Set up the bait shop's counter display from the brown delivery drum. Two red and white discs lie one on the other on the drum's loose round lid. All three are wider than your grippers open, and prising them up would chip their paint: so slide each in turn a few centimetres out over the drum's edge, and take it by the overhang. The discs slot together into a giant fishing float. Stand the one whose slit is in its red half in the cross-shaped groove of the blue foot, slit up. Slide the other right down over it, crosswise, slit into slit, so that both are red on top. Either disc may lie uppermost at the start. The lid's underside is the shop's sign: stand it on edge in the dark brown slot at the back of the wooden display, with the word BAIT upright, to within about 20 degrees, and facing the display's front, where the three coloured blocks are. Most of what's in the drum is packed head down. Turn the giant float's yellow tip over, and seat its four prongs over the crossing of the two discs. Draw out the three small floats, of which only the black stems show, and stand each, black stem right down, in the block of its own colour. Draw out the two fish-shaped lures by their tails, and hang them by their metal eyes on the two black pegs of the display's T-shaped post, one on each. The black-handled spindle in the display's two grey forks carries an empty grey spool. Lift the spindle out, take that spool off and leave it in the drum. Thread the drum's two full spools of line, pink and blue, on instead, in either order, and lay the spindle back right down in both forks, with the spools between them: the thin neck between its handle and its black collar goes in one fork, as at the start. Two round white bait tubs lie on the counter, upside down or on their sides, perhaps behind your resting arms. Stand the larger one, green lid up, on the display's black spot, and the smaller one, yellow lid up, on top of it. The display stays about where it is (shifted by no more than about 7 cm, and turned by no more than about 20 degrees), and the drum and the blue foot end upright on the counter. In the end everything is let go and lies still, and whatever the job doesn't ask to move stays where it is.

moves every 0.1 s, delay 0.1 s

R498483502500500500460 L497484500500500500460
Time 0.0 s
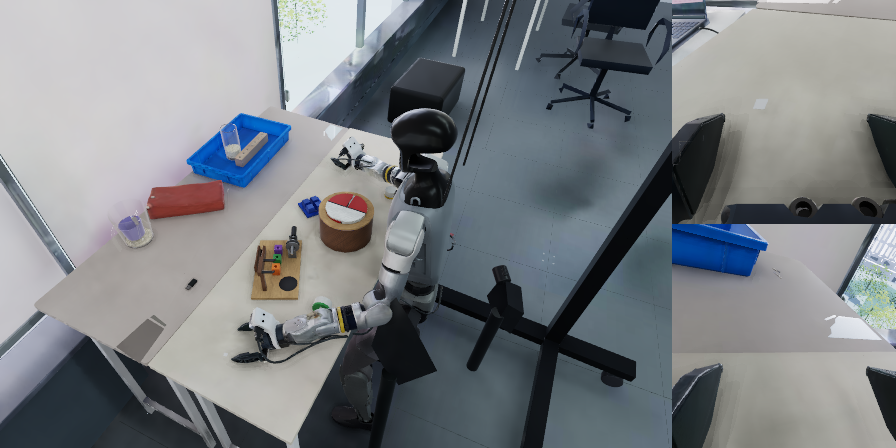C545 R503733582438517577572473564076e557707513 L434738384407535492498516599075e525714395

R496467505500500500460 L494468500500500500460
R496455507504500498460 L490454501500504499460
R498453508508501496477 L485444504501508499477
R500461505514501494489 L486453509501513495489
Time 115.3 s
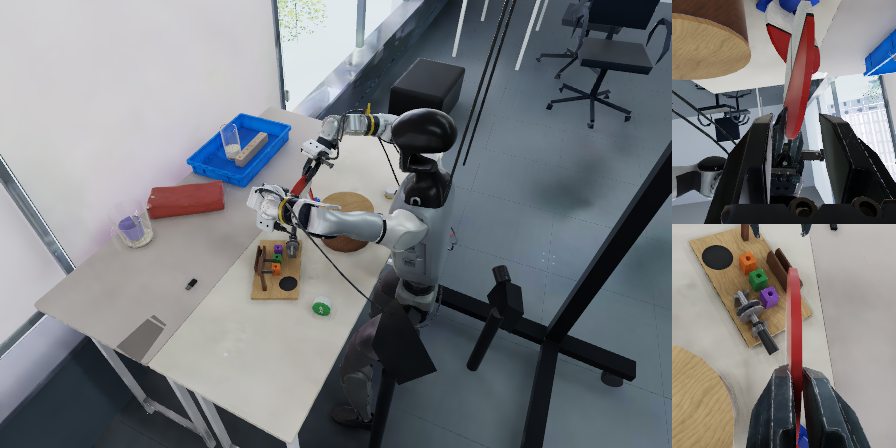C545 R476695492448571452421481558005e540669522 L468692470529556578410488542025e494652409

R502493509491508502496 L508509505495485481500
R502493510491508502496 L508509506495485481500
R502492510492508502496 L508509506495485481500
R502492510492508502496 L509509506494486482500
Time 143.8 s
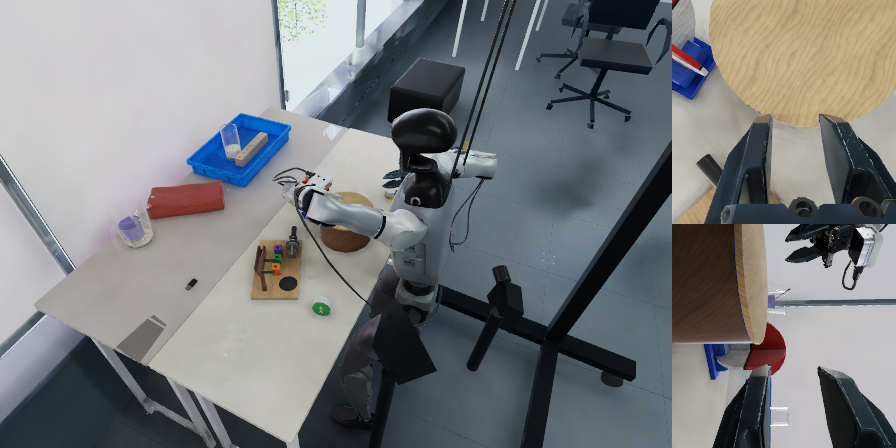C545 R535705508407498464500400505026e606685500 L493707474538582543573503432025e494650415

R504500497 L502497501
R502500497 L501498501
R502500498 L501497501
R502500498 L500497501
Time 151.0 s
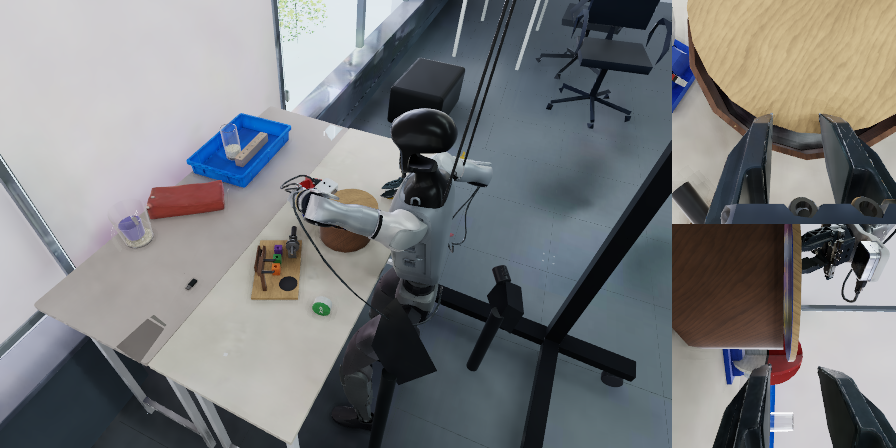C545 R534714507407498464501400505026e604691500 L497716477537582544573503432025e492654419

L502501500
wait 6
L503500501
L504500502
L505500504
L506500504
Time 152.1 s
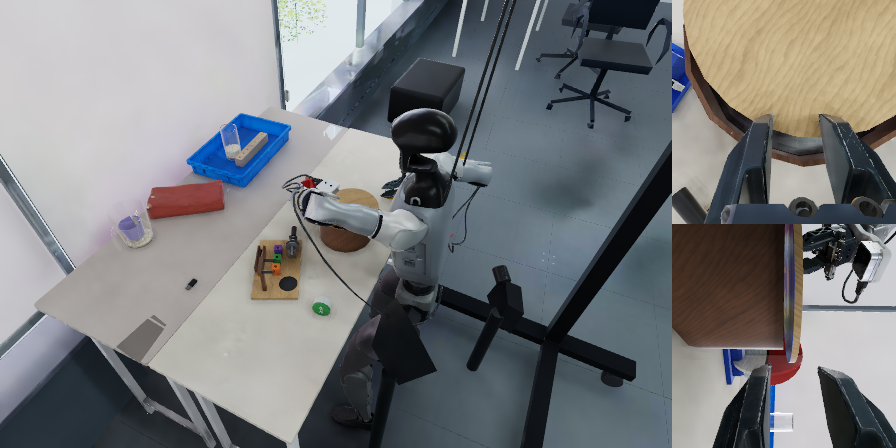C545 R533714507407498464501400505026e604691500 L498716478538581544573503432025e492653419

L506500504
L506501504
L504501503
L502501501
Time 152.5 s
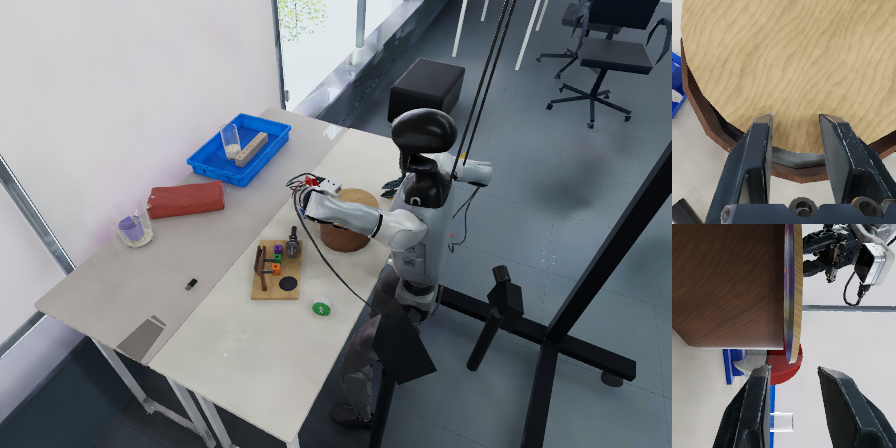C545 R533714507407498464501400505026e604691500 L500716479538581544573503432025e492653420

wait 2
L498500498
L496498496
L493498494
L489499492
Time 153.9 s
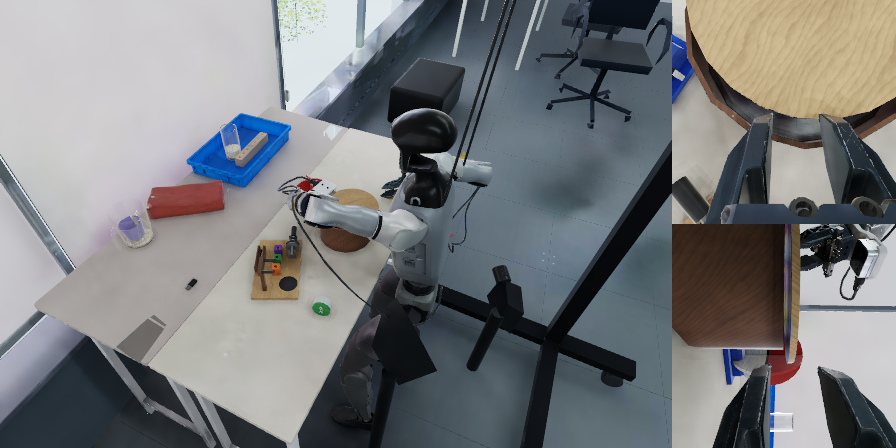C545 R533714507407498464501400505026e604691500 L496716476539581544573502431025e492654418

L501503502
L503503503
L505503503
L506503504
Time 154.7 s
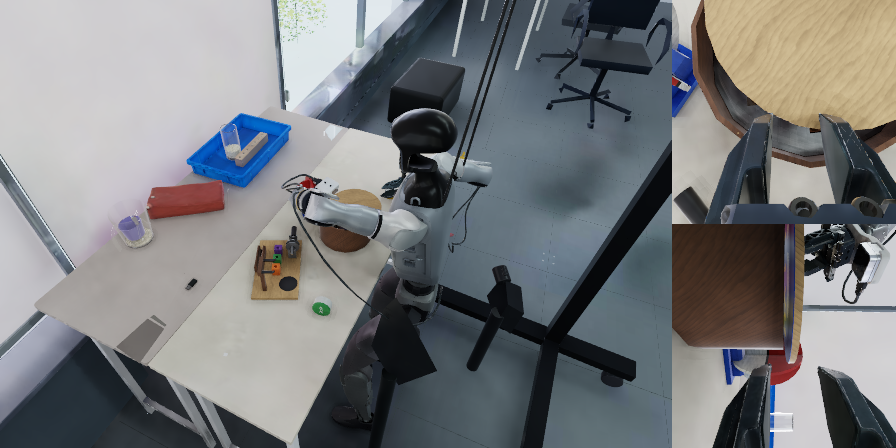C545 R533714507407498464501400505026e604691500 L498716479537581545573504432025e492654419

L502504499
L502503498
L502503498
L502504498
L501504498
L501503498
L501501497
L501498497
L501497494
L499496492
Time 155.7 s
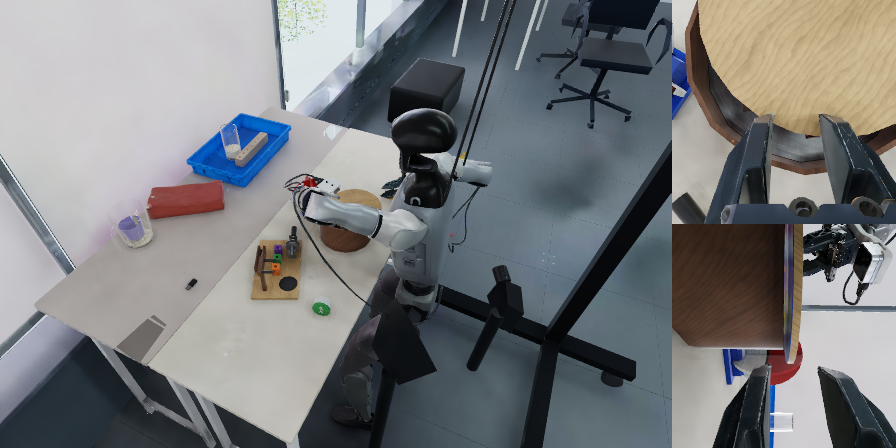C545 R533714507407498464501400505026e604691500 L499715478538581544573503431025e492653418

L499497489
L499499487
L500500486
L499500486
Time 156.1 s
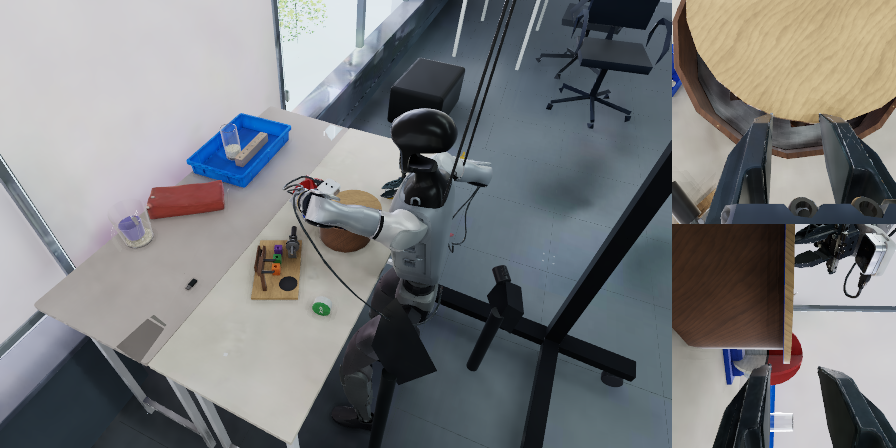C545 R533714507407498464501400505026e604691500 L499715474539581544573502432025e493652416

L499501488
L499502491
L499504495
L499504497
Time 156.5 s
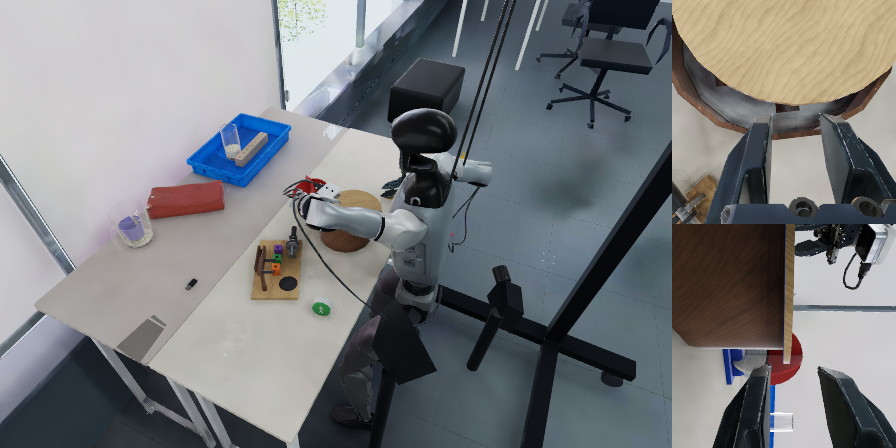C545 R533714507407498464501400505026e604691500 L499715471539581544573502432025e493652413

L500504499
L501504500
L502503502
L503503503
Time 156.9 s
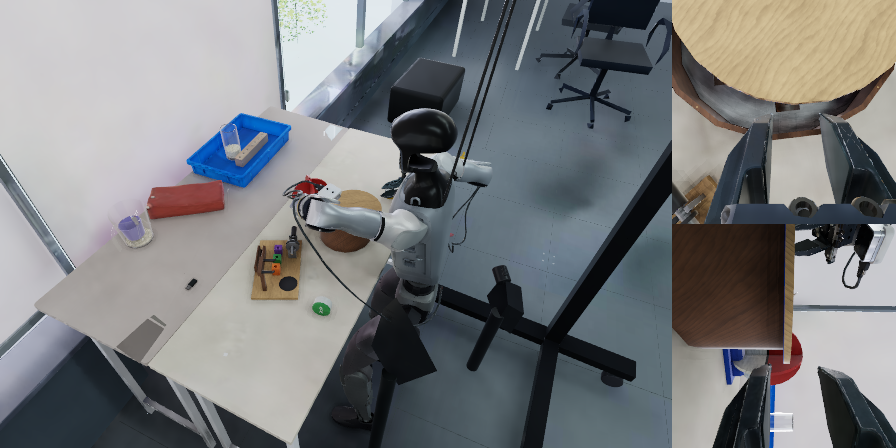C545 R533714507407498464501400505026e604691500 L499716471538581544573503432025e493652414

L503502503
L503501504
L504500505
L504499506
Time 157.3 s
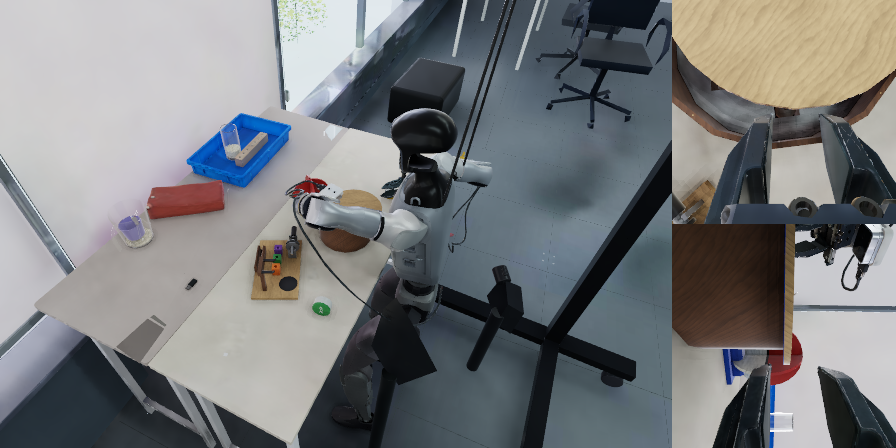C545 R533714507407498464501400505026e604691500 L501717472538582543573502431025e493652415

L503499505
L501499503
L500498502
L499498501
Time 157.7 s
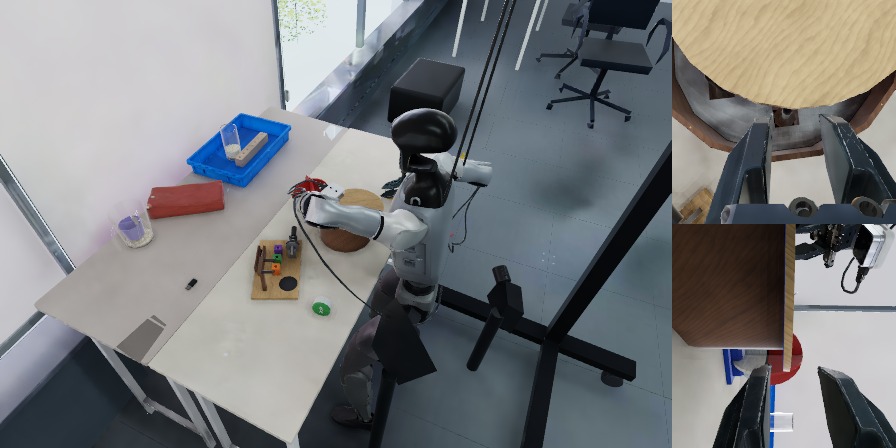C545 R533714507407498464501400505026e604691499 L501717473538582543573502431025e493652415

hold
hold
L499499501
L499499501
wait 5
R498501495 L498495499
R497502490 L497492498
R494502486 L496486496
R492502485 L496483494
R489501487 L495481494
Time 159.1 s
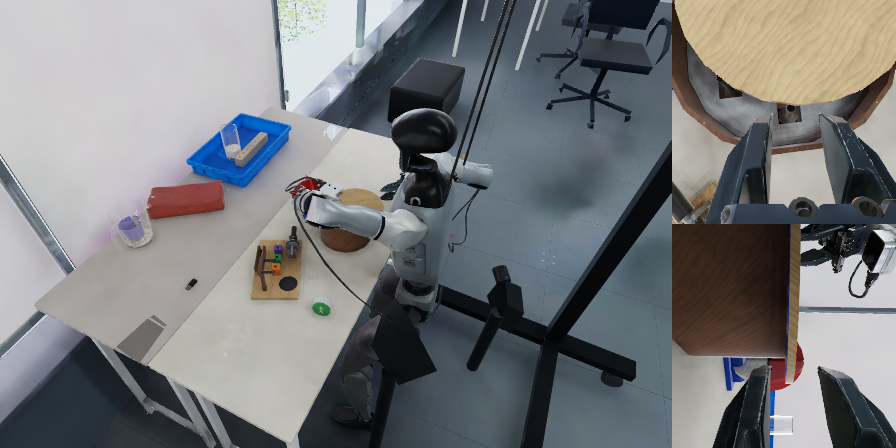C545 R531715503407498464500400504026e604693498 L499711472537581544573504432025e494650413

R488499491 L497484494
R488498494 L498487495
R493499496 L498492496
R494499496 L498493497
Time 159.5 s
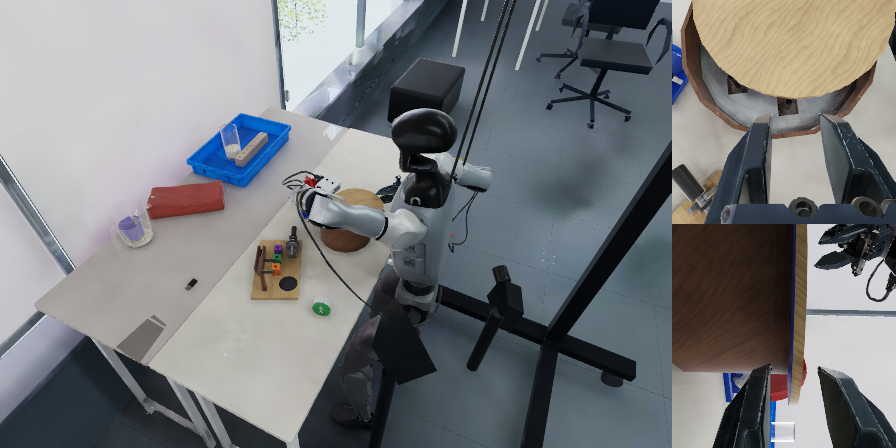C545 R528715501407498464500400504026e603694497 L499707471538581544573503431025e495648411

R494499496 L498493497
R493498496 L497492498
R493498496 L496492498
R493498496 L496492498
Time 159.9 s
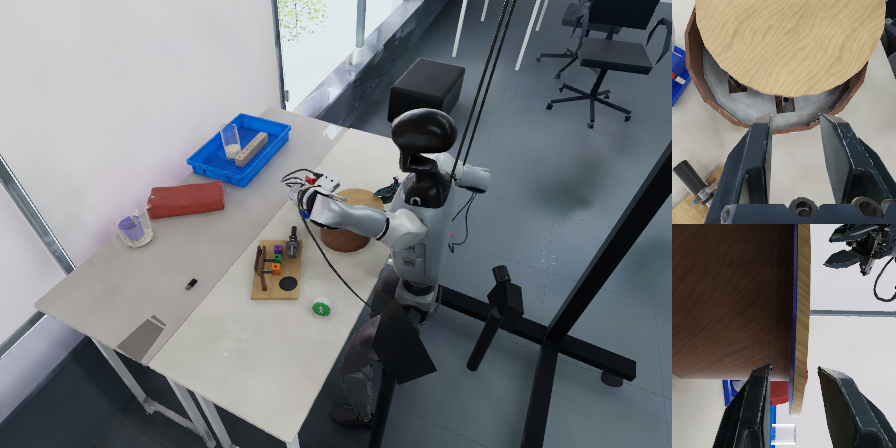C545 R526715500407498463500400504026e603695497 L498704470538581544573503431025e496647410

R494498496 L496493498
R496498497 L498496498
R498498498 L498498499
R499498499
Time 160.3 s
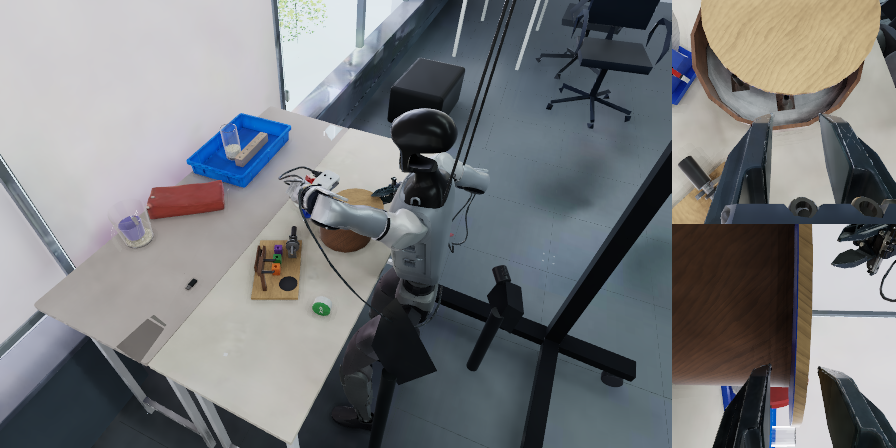C545 R525715499407498463500400505026e602696497 L498703470538581544573503431025e496646410

R499498499
R499498499
R499498499
hold
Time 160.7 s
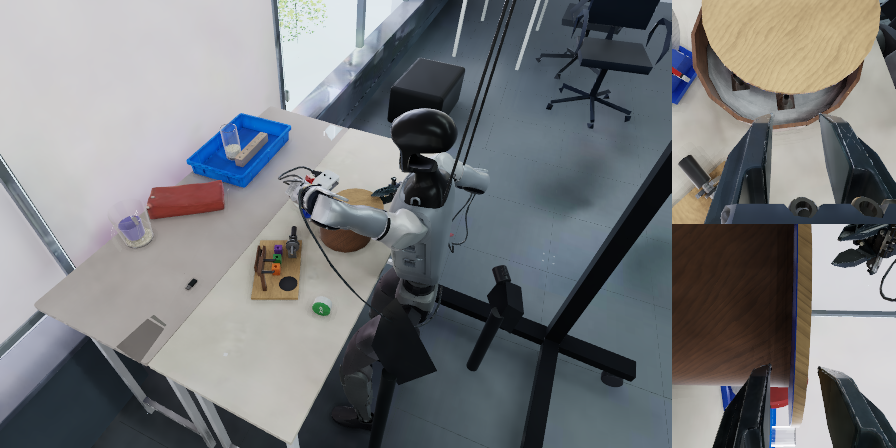C545 R525715499407498463500400505026e602696497 L497703470538581544573503432025e496646410

hold
hold
hold
R500500499500500500474
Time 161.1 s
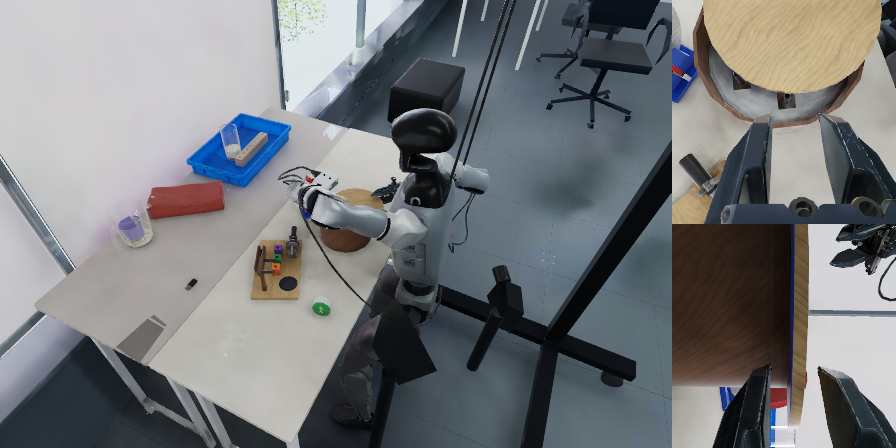C545 R525714499407498463500400505026e602696497 L497703470538581544573503432025e496646410

R500500499500500500474
R500500500500500500488
R500502500500500500495
R500502500500500500495
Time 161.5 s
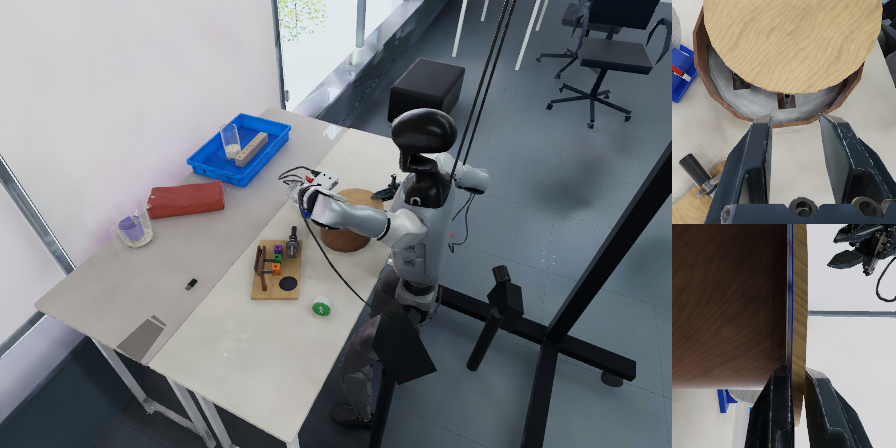C545 R525714499407497463501400505006e602696497 L497703470538581544573503432025e496646410

R501502501500500500495
R501502501
hold
hold
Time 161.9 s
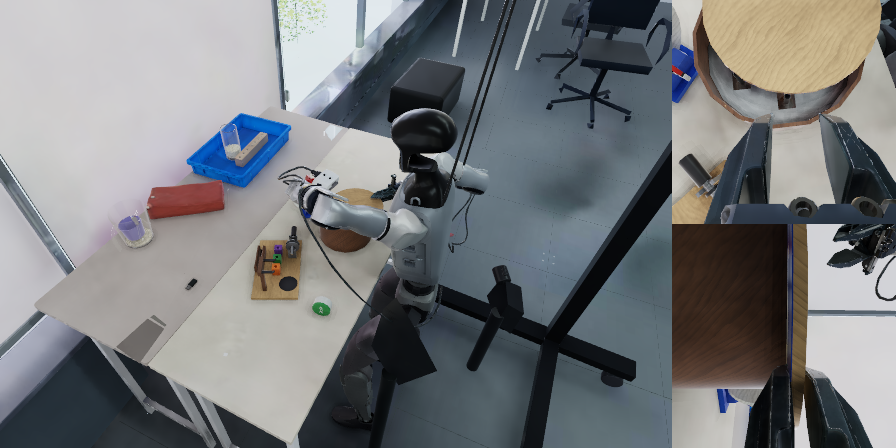C545 R525714499407497463501400506006e602696497 L497703470538581544573503432025e496646409

hold
L502500500506498496500
L505500499512496493500
L507498498517494490500
L509496499518495490500
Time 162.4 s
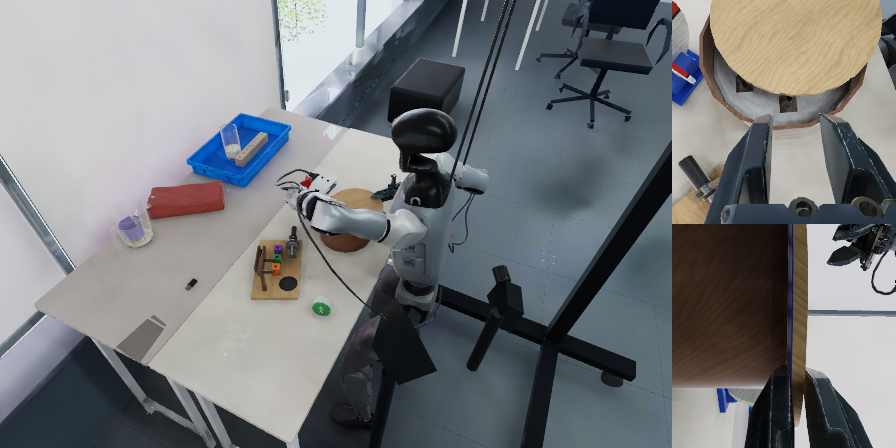C545 R525714499407496463502400505006e602696498 L498702469540572557578506437025e496650404

R500491500 L507494499518494490500
R500481500 L507492499518493491500
R497470500495500497495 L505489498518492491500
R493463499490499497495 L505488497518491491500
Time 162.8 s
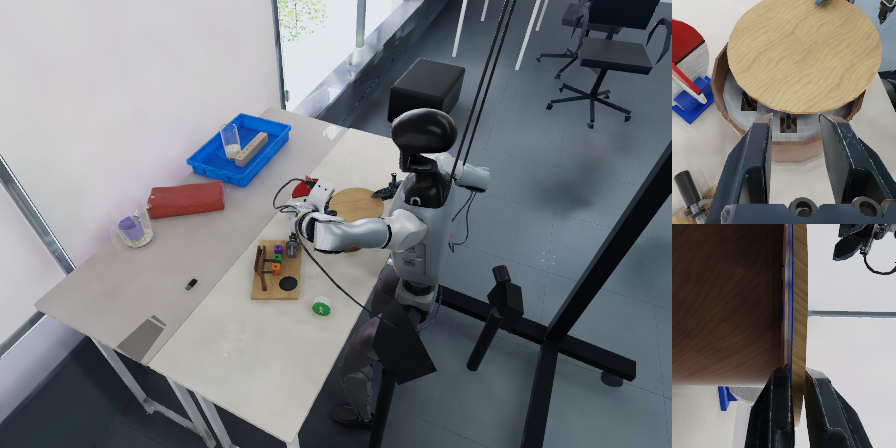C545 R525711499407501463497400505006e603693499 L498700468540556572584510446025e497654398

R488468499485498494495 L503487497518490491500
R486475499482498492495 L502486496518490492500
R486480500479498491495 L500485495517489492500
R486482499478498490495 L498483494517488492500
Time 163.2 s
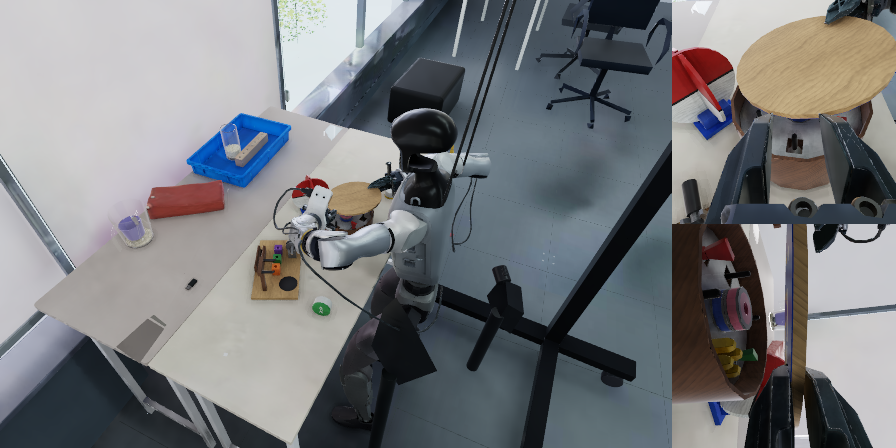C545 R521704499409504459486403522006e602685506 L496695467532537587591512461025e500658391

R486483500478498490495 L497483492516487492500
R486483500478498490495 L496483491516487493500
R486483500478498490495 L495483489516487493500
R486483501479499490495 L494482488516487493500
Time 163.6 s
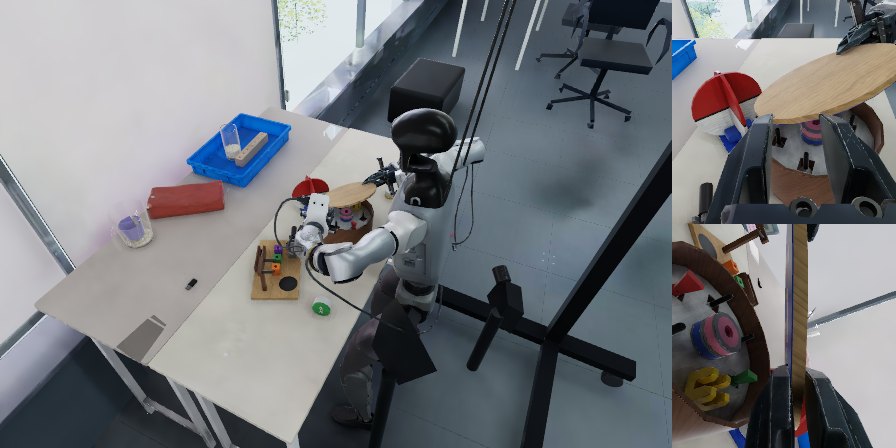C545 R516701498412508454470415543006e596678514 L493689464518518597597511480025e504660386

R485483501479499490495 L492482486515486494500
R485482501479499490495 L491482484515485494500
R485482501479498490495 L491483483515484494500
R485482502479498490495 L490483482515484494500
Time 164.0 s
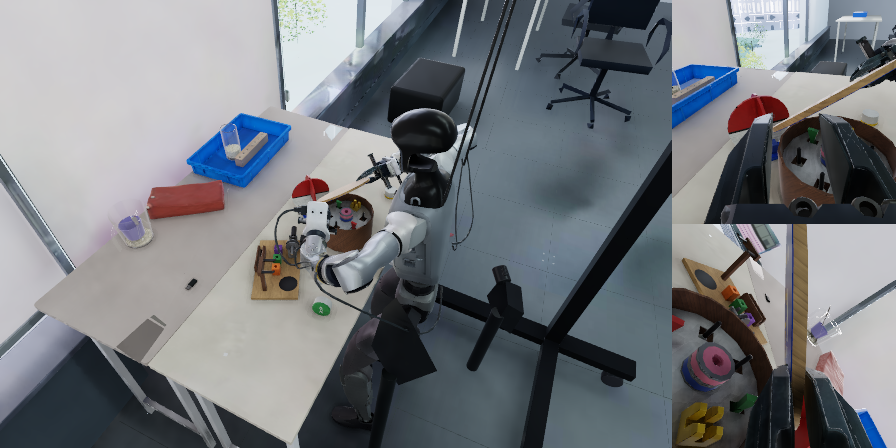C545 R512698497414511450457432559006e590672519 L488683458499501600600508501025e507662382

R485481502479498491495 L495489488510490495500
R485481502480498491495 L500494495505496497500
R485481502480498491495 L503499499
R485481501480498491495e483490504 L503501500
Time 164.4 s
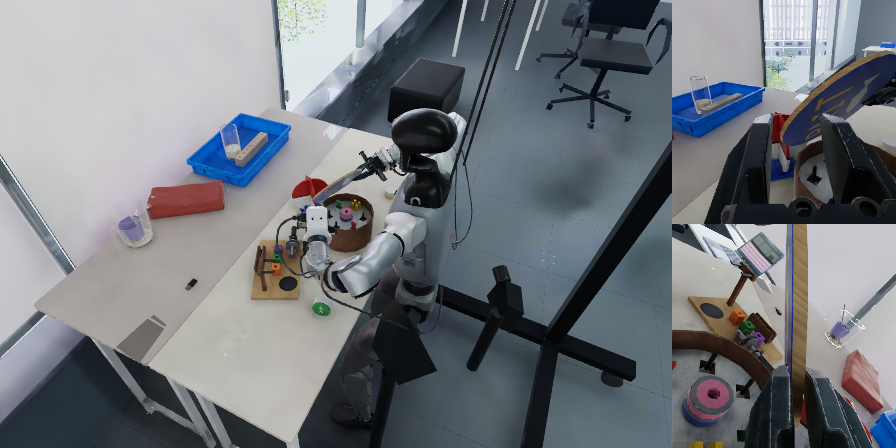C545 R507694496419510443445456571006e582666522 L486680455490493599599505510025e509662380

R486482502479499490495e489496503 L503501500
R486484502479499489495 L504501500
R491491501486499492495 L504501500
R492491501487499493495 L504501500
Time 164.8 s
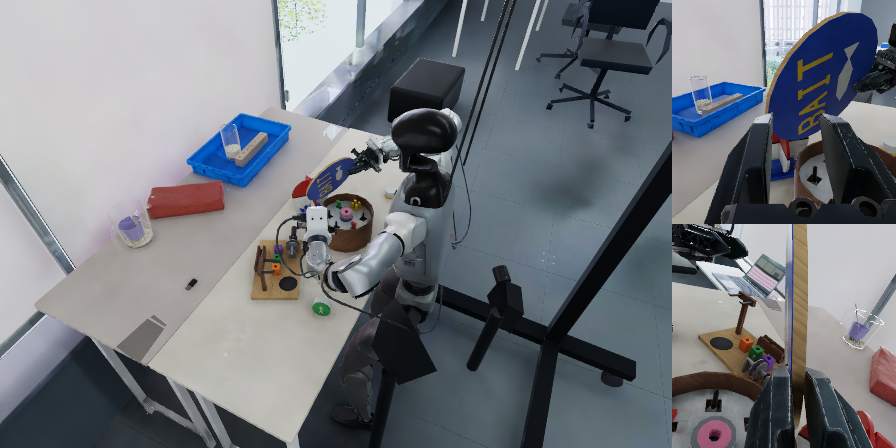C545 R503690496421507440440479577006e579666524 L486680455490493599599505510025e510662380

R493493501488498493495 L504501500
R490488501488498494495 L504501500
R493492501492499496495 L503501500
R494493500494499496495 L503502499
